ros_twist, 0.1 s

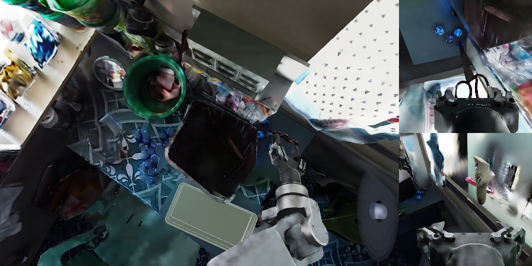R 297 -458 288, 75 33 -57, 38 -92 -3, 102. L 585 30 228, 73 -10 -67, 46 81 38, 67. Camera 562 232 986, 6 7 -100, 0 -100 -7

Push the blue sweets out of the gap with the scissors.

right_twist: {linear: {x: 0.000, y: 0.000, z: 0.000}, angular: {x: 0.00, y: 0.00, z: 0.00}}
right_gripper: {position: 0.102}
left_twist: {linear: {x: -0.003, y: 0.004, z: 0.002}, angular: {x: 0.00, y: 0.00, z: 0.00}}
left_gripper: {position: 0.049}
